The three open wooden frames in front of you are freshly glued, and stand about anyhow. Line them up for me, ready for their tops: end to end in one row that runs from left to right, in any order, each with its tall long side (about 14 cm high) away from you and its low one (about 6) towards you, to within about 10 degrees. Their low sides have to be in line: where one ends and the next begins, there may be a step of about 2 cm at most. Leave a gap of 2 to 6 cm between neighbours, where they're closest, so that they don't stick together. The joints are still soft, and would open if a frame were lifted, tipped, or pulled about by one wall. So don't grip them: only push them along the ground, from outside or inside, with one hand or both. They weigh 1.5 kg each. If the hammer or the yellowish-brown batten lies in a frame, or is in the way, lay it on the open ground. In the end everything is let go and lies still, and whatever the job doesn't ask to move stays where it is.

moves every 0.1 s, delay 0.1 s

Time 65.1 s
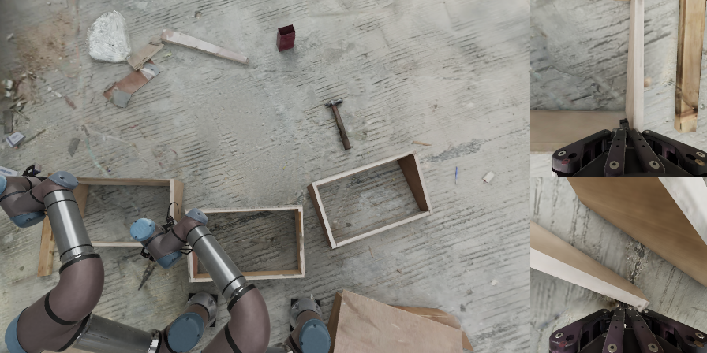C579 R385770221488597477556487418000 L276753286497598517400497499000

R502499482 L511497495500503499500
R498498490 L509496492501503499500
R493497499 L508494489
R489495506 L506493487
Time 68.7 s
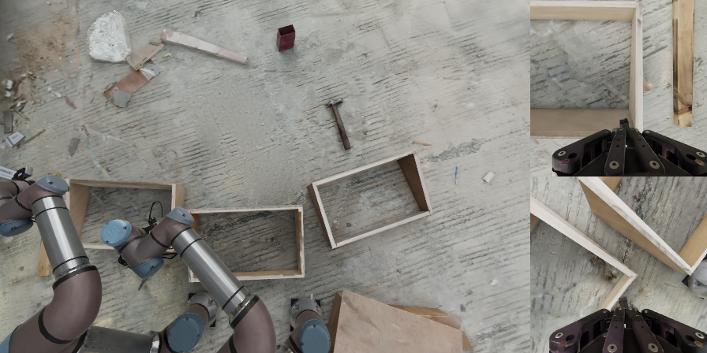C579 R382742220489596476557486419000 L282740280499599517400499503000

R500495501
R500495501
R500495501
R500495501 L500500501
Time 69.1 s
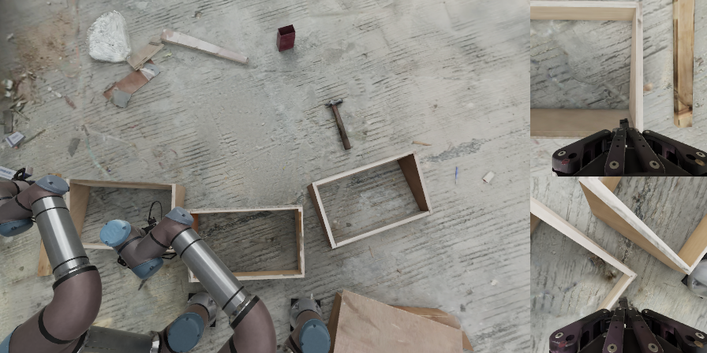C579 R382741220489596476557486419000 L282740280499599517400499503000

R500495501
R499495501 L500499501
R499496501
R499497501
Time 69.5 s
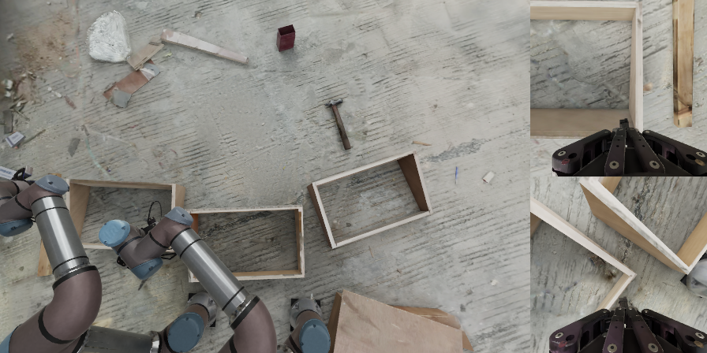C579 R382740220489596476557486419000 L282740280499599517400499503000

R500498501
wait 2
R506498507500502500500
R523495522501509498500
R550492544501520496500
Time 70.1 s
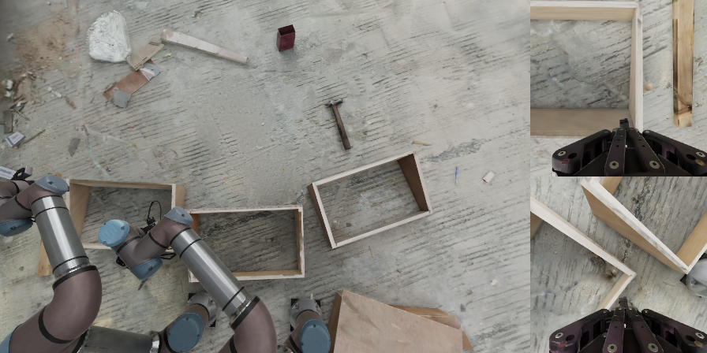C579 R382739221488596476556487418000 L282740280499599517400499503000

R584489566502533494500
R621486585502546492500
R604489570502539493500
R630488573502548492500
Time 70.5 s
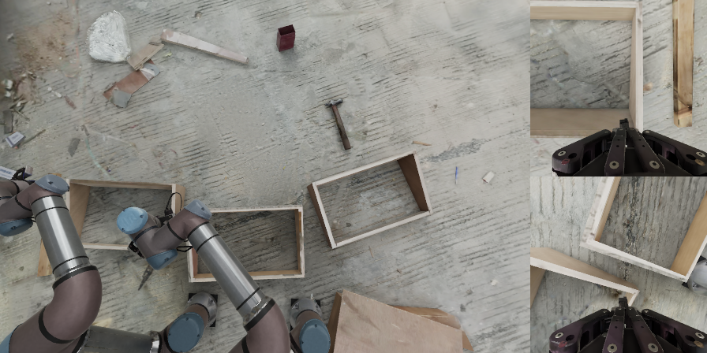C579 R395737232488597480540486409000 L282740280499599517400499503000

R598492551502536494500
R628492554502546492500
R599495538501536494500
R632496539501547492500
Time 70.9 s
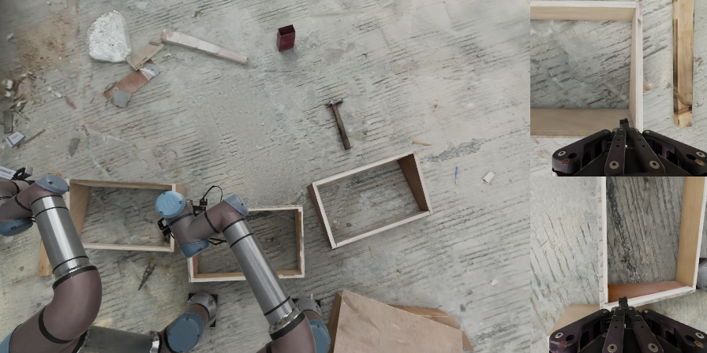C579 R426733250487598487500487401000 L282740280499599517400499503000

R603498527501537494500
R634500523501548493500
R603501514501538494500
R630503508501548493500
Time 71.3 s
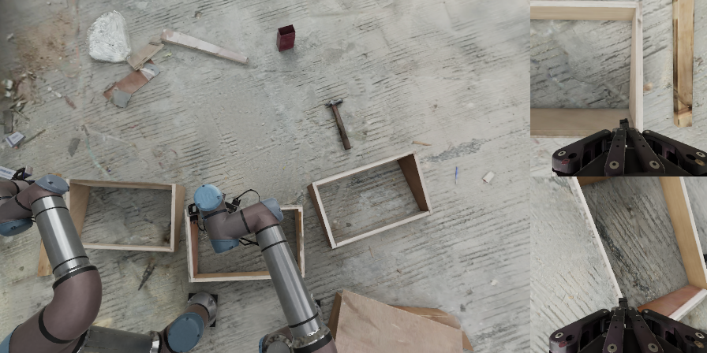C579 R454732258489599492465488407000 L282740280499599517400499503000

R646506497501556492500
R621506494501546493500
R628510483501551493500
R623513474501552493500
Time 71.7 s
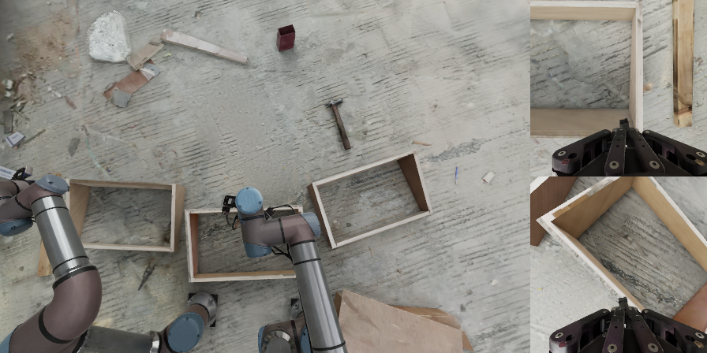C579 R486733259493600497430492429000 L282740280499599517400499503000

R619515467501552493500
R604515465501547493500
R579513469501537495500
R551510478500524496500
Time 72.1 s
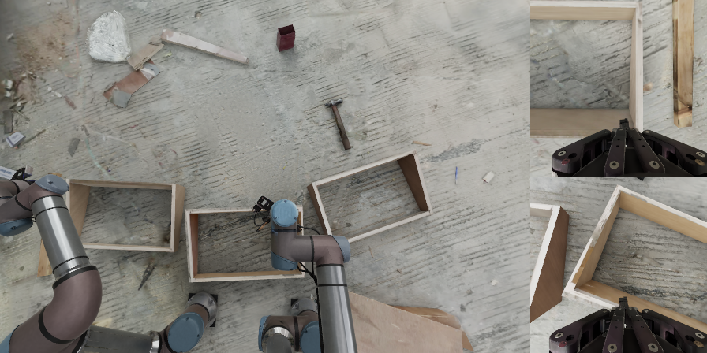C579 R513736253498600500407498463000 L282740280499599517400499503000

R530507486500514498500
R515504492500507499500
R508503496500503500500
R504502498
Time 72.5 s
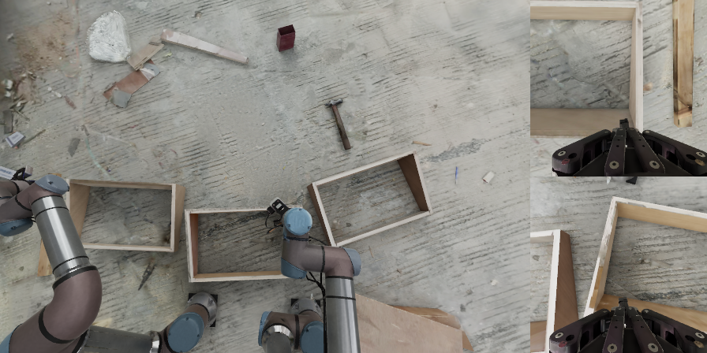C579 R523737249500600500403500478000 L282740280499599517400499503000

R502502499
hold
hold
hold
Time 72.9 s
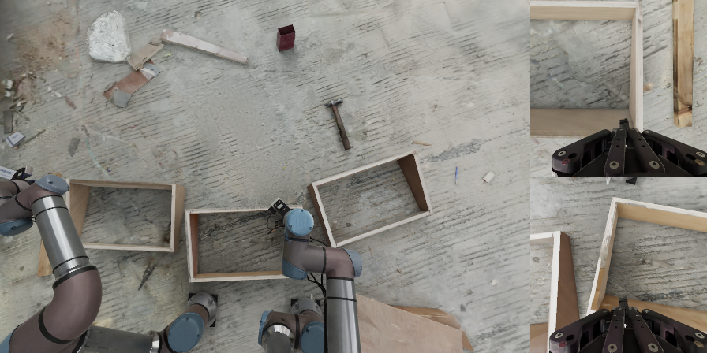C579 R524738249500600500402500479000 L282740280499599517400499503000

L508498503
L533494513500500499500
L571486525499500498500
L617477535497500497500
L604479530497500497500
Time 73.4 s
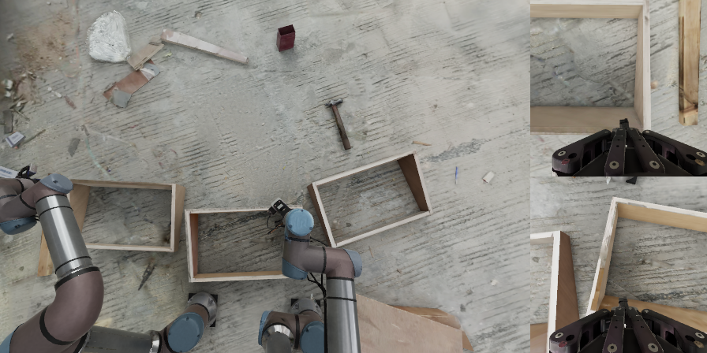C579 R524738249500600500402500479000 L286740282500599517400499503000

L638476529496500497500
L607482519497500498500
L643480513496500498500
L611485507497500498500
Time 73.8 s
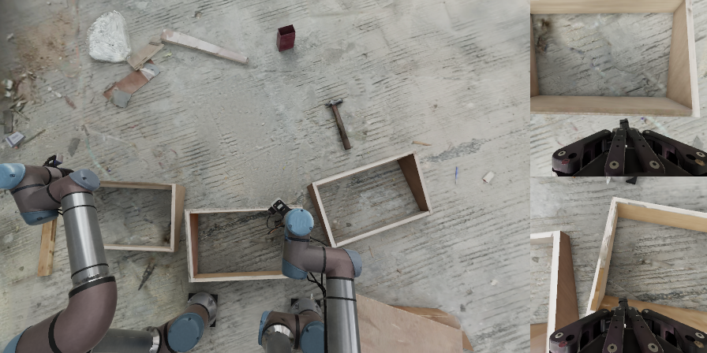C579 R524738249500600500402500478000 L318734290503599514400502503000

L648484496496500498500
L615488493497500499500
L648488477495500499500
L614492479496500500500
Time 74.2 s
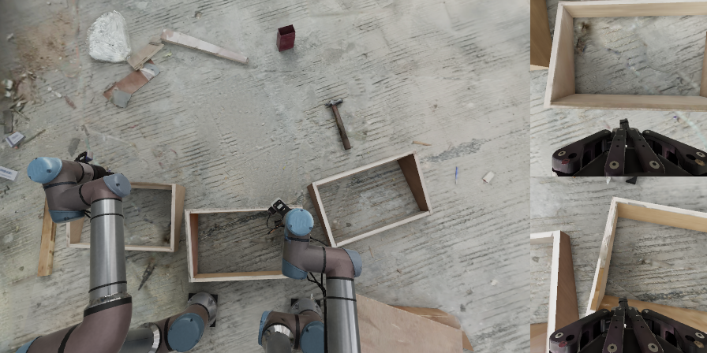C579 R524738249500600500402500478000 L346731291504599511400504503000

L640495460495500500500
L606497465496500500500
L626502444495500501500
L594502454497500501500
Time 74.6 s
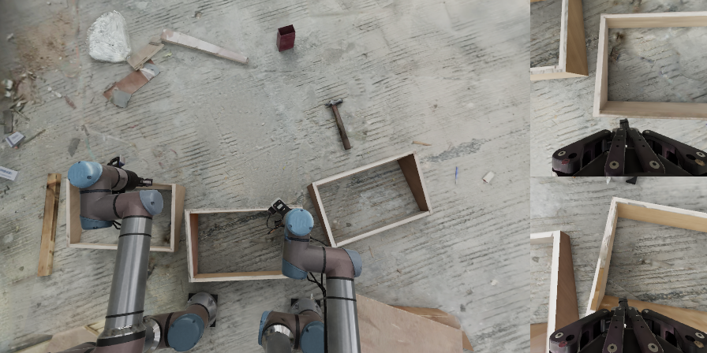C579 R524738249500600500402500478000 L380729284505600507400504503000

L607508435496500502500
L609514420496500502500
L586512433497500502500
L582517424497500502500
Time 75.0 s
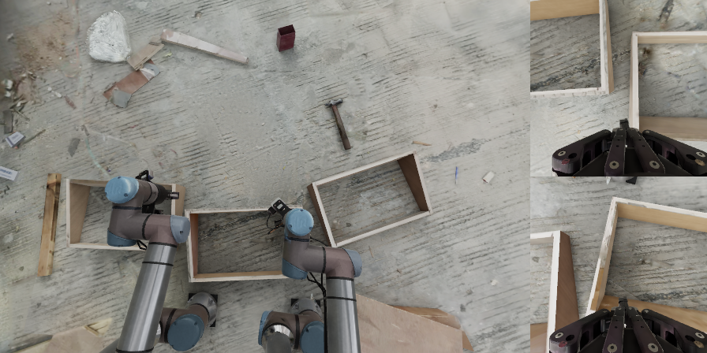C579 R524738249500600500402500478000 L406731269503600503400503503000

L569520425497500503500
L559521428497500503500
L544518441498500503500
L528513459
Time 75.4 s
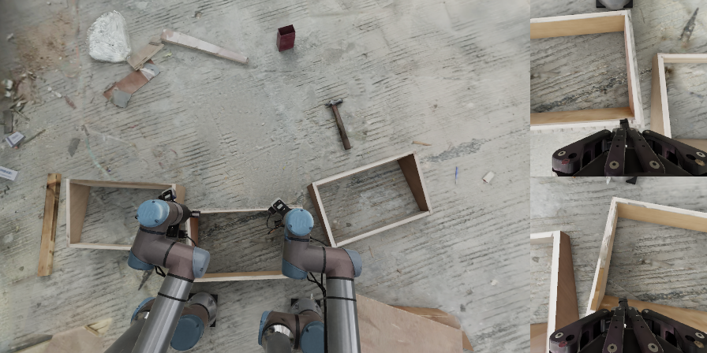C579 R524738249500600500402500478000 L423734254502600501400502503000

L516508475
L508504487
L503502494
L501501497
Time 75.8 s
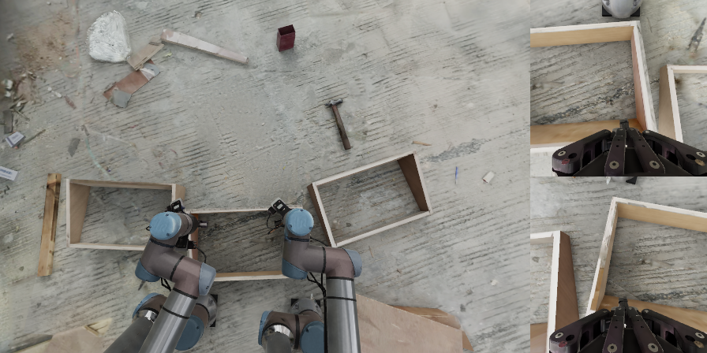C579 R524738249500600500402500478000 L429737244500600500400500503000

hold
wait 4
R501505503500501500500 L497504503
R503509506 L495509505500499500500
R504514509500502500500 L492514507500498500500
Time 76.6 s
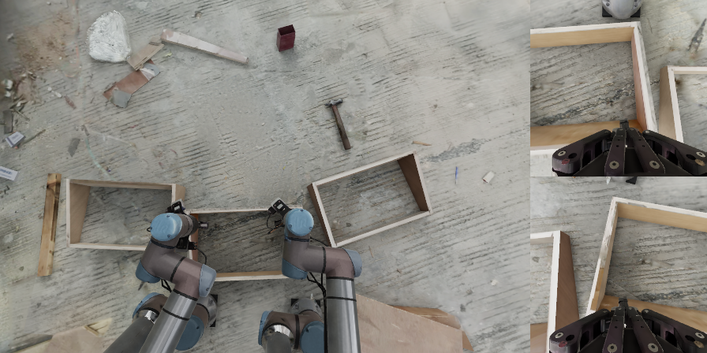C579 R524738249500600500402500479000 L429738244500600500400500503000

R505517510 L490517508500497500500
R505519510 L490520509500497500500
R506520510500502500500 L490521509
R506520510 L490522509500497500500
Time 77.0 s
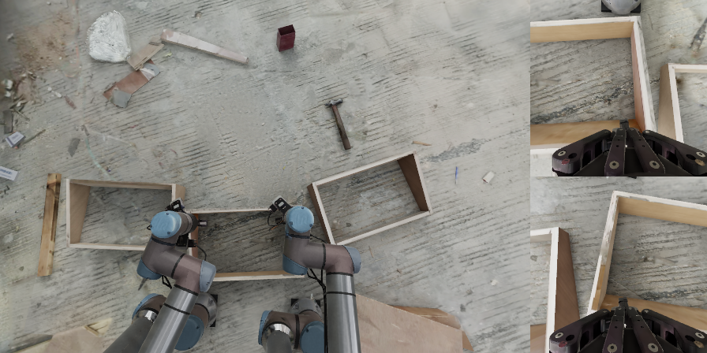C579 R525741251500600500402500480000 L428741245500600500400500501000

R507521509500503500500 L491522509
R507521509 L491523508
R507521509 L491523508500498500500
R509519510500503500500 L489520509500497500500
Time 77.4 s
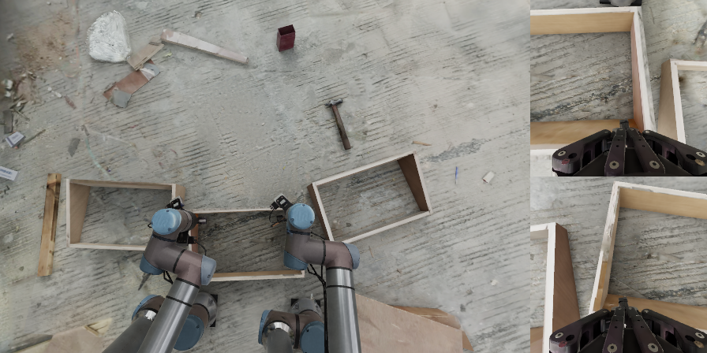C579 R526746253500600501402500482000 L425747247500600500400500499000

R511516511499503500500 L487517510500496500500
R515512511499504500500 L484512510500496500500
R517508511499505500500 L482509510500495500500
R517503511500505500500 L487503513500497500500
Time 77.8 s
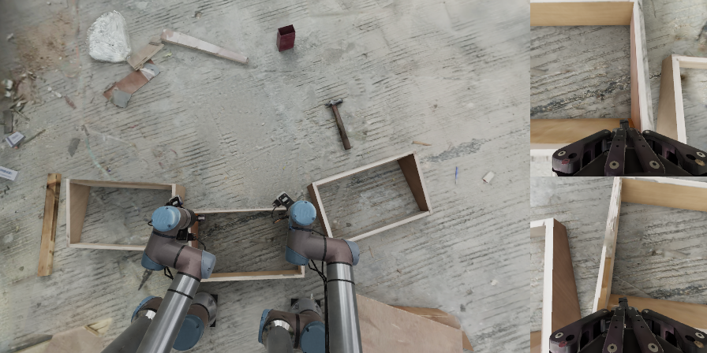C579 R529750255500600500401500484000 L422751249500600500400500496000

R515500510500504500500 L494499516
R513499509500504500500 L501497520500500499500
R512497509500503500500 L505497522500502499500
R511497508 L507497522
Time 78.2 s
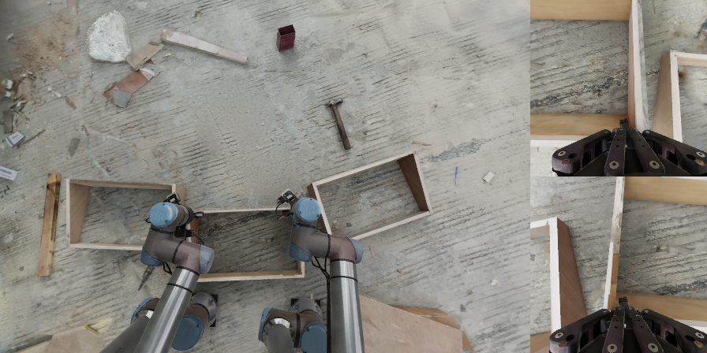C579 R533751258499600500401499488000 L420751253500600500400500494000

R511497507500503499500 L508497524
R510498507 L508498524500502500500
R509499507 L509498525
R509500506500502500500 L509498525500503500500
